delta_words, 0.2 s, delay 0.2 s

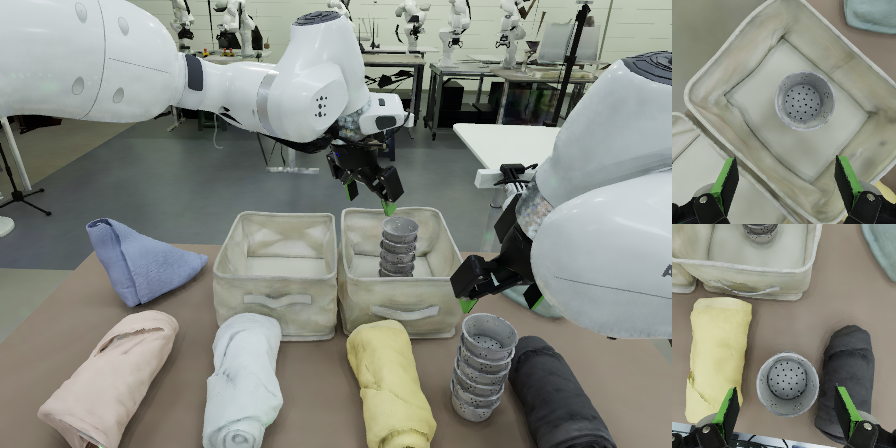R 219 356 441, -6 91 42, 99 0 14, 87. L 74 340 703, 30 91 28, 69 0 -73, 86. Camera 562, 1 48 88, 100 -2 0

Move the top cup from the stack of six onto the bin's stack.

R right 0 L left 60 up 10 near 30 tipaway 0 open 1
